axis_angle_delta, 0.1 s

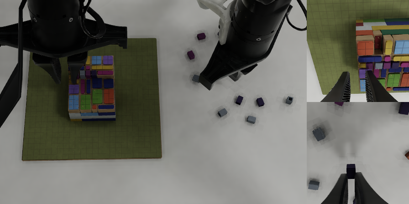R 313 -143 46, -1 1 -100, 68 -73 -1, 6. L 298 92 71, -17 0 -99, 0 -100 0, 15. Camera -22 14 680, 41 -6 -91, -4 -100 4

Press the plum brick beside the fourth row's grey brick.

right position: 0.0 0.0 0.0; gripper: 0.1
left position: 0.1 0.0 -0.2; rotation: 0.68 -0.37 -0.64 0.4; gripper: 1.4
